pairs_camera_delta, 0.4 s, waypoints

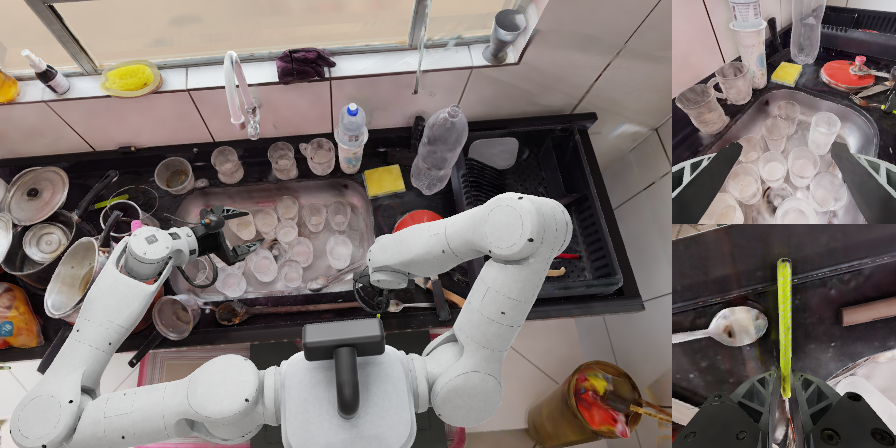R 118 172 1180, 2 35 93, -99 -12 7, 8. L -199 6 1068, 70 -22 68, 54 78 -30, 82. Camera 1182, -1 -35 -94

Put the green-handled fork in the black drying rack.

R: position x=-2 y=-22 z=-56 rotation rx=+0.1 ry=+0.0 rz=+0.0 grip=-8 | L: position x=+0 y=+0 z=+0 grip=-1
